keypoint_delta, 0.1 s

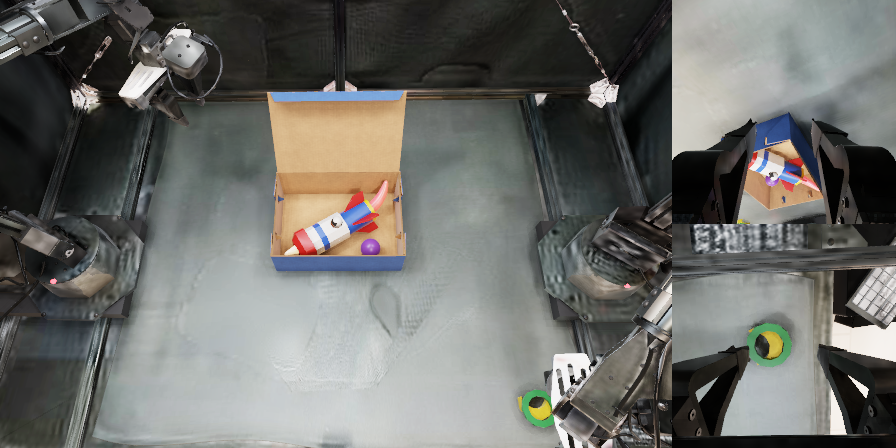R 321 746 34, 25 97 -2, -5 0 -100, 60. L -264 626 523, 31 94 -14, 44 0 90, 42. Camera 828, -2 90 43, 100 2 0

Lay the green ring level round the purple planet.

R498508505501501504500501495 L500500500498500496502500504
